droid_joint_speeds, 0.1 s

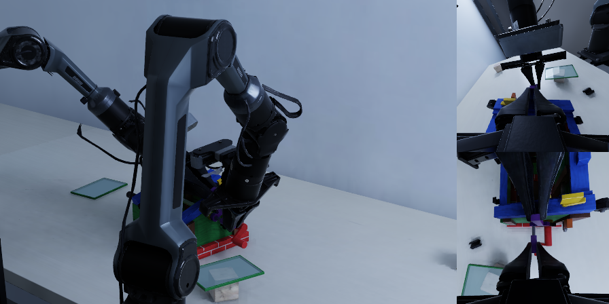R joints 13 102 -54 34 40 -96, 318 -161 79, 14 39 -91, 98 -16 8, 10. L joints -30 129 -76 82 -60 -26, 327 -103 120, -5 -94 -32, -94 15 -30, 9. Camera -577 -894 577, 73 61 -31, 64 -77 0

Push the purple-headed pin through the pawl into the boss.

[0.12, -0.01, 0.01, -0.06, -0.11, 0.13, 1.00, 0.00, 0.00, 0.00, 0.00, 0.00, -0.01, 1.00]
